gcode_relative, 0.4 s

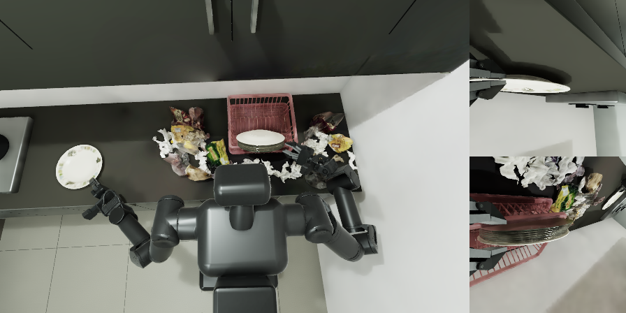R 348 -243 171, 58 75 -31, 64 -19 74, 35. L 243 755 33, 67 70 -26, 18 19 97, 4. Camera -28 18 1238, 30 -1 -95, -3 -100 0

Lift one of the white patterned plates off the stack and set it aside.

T1 G91 G1 X0.0 Y0.0 Z0.0 A0.0 B0.0 C0.0 S34.2
T2 G91 G1 X-10.5 Y-37.6 Z17.3 A1.6 B0.3 C-2.5 S17.5
